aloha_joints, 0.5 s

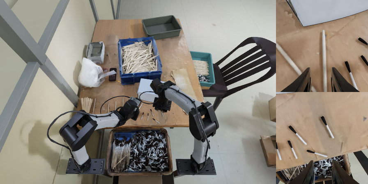R joints 30 111 88 -67 0 45, 312 -129 90, -2 0 -100, -27 -96 1, 27. L joints -43 104 49 8 -9 -9, 339 31 46, 60 -34 -72, -50 -87 0, 29. Camera -98 -2 952, 54 2 -84, 1 -100 -2
[-0.748, 1.812, 0.858, 0.138, -0.160, -0.161, 0.30, 0.520, 1.945, 1.532, -1.177, -0.008, 0.793, 0.28]

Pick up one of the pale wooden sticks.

[-0.766, 1.879, 0.801, 0.258, -0.198, -0.214, 0.25, 0.520, 1.945, 1.532, -1.177, -0.008, 0.793, 0.28]
